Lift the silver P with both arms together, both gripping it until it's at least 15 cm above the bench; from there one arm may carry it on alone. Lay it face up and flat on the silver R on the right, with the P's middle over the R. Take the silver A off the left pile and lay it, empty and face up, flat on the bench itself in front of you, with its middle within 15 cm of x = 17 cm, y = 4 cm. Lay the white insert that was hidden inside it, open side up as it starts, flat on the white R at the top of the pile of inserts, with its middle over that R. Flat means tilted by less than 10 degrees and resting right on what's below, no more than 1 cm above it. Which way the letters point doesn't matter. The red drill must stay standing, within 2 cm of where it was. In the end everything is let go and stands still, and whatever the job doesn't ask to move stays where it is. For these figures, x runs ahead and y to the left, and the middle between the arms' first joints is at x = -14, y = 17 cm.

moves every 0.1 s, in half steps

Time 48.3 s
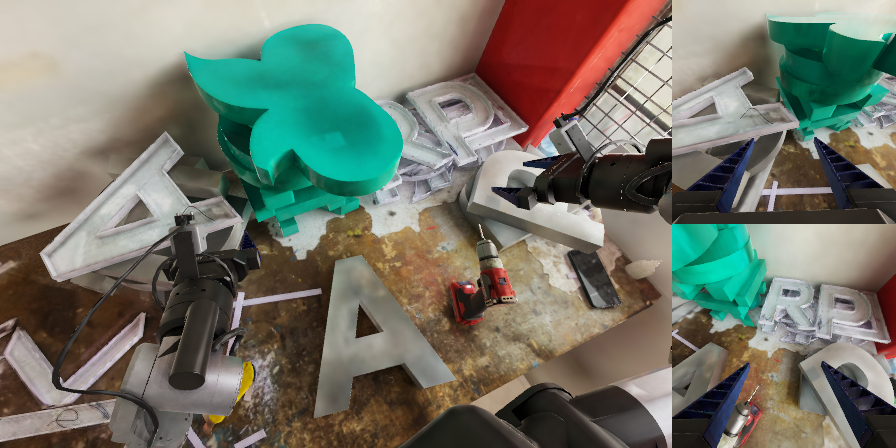C562 R590639350453564561579500561103e645623259 L444639318484542590599501517089e433651214

L455486532498478499500
L454488534498478499500
L449492538498476499500
L454492534498476499500
L456494535498478499500
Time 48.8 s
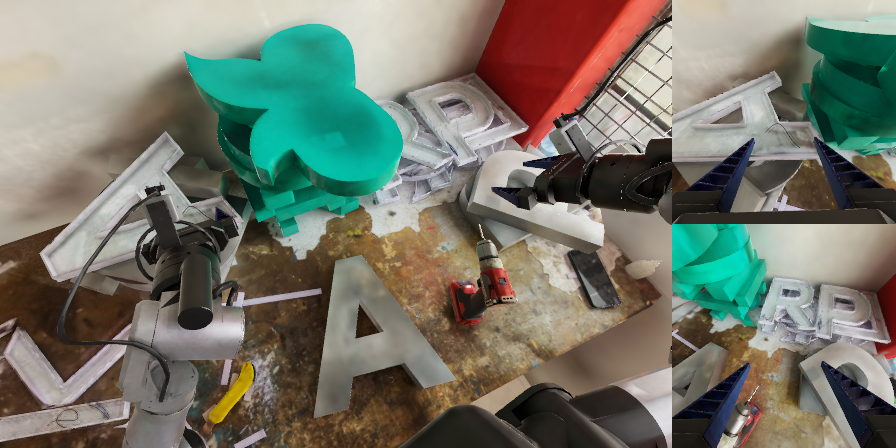C562 R590639350453564561579500561103e645623259 L430636326465543583592501538089e437644222

L449494538498476499500
L450496537499476497500
L456498535500478500500
L458498534500480500500
L467500529498484499500
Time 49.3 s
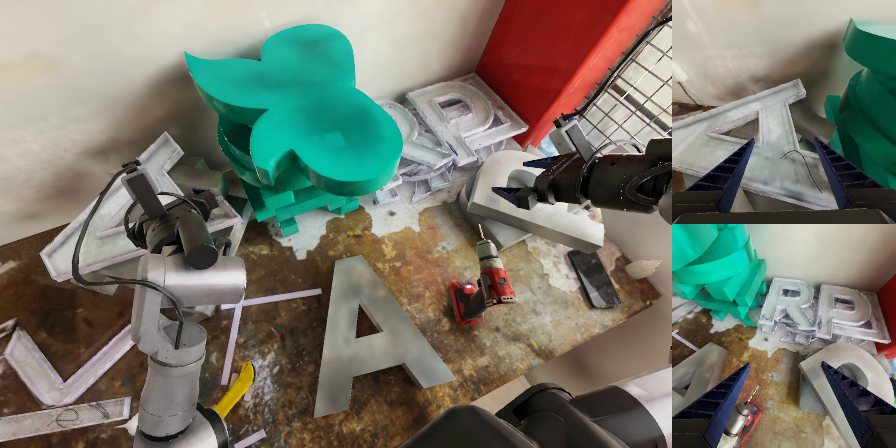C562 R590639350453564561579500561103e645623259 L417636335449543574583501556089e445638230

L472498522500486500500
L484498515500492500500
L490498513501494498500
L487496514500494500500
L490498513500494500500
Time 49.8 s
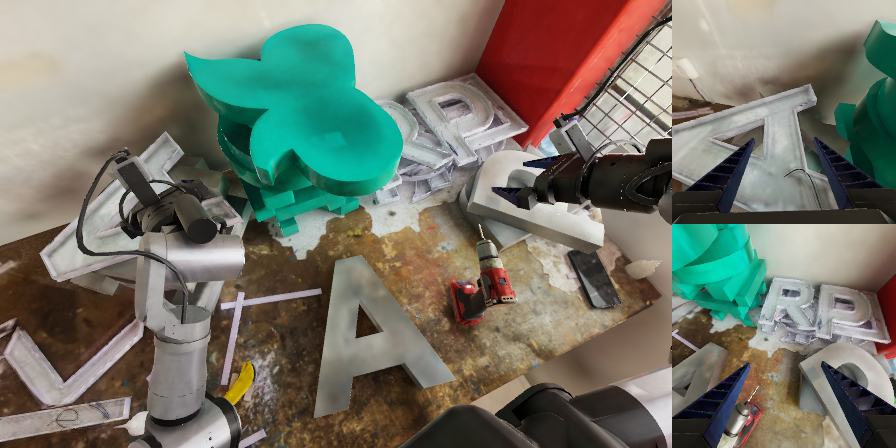C562 R590639350453564561579500561103e645623259 L412636338443544570578500563089e449633233

L493498510
L496498509500496500500
L496498509
L498496510500496500500
L494496508
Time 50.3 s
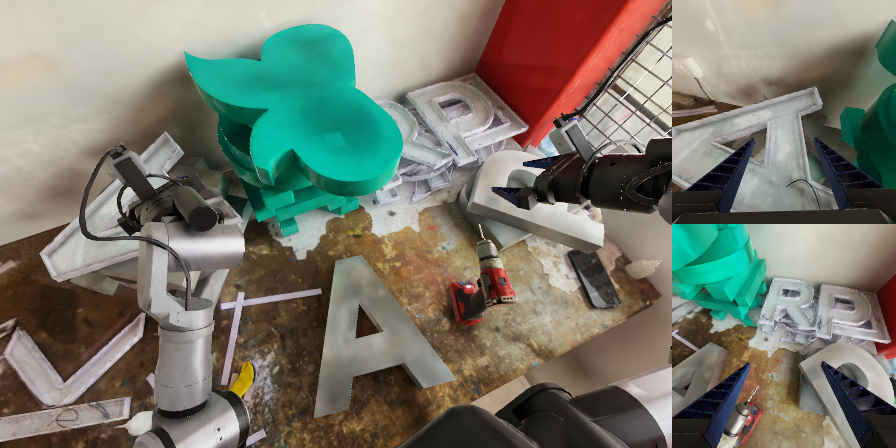C562 R590639350453564561579500561103e645623259 L409636340440544567575501566089e453630235

L498496508502498501500
L500498504
L505498502
L505496502
L504498502
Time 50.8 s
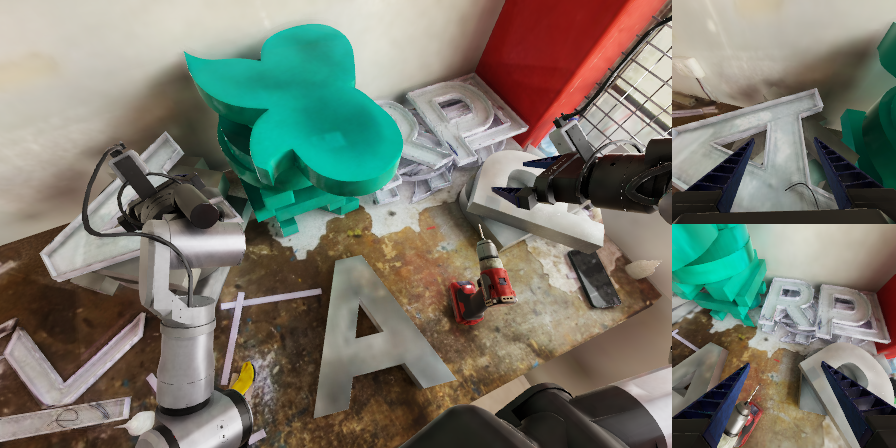C562 R590639350453564561579500561103e645623259 L408636341439543567574500567089e454630236

hold
L504498502
L504498502
L504498502
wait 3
L490514513
L478528525
L484524517
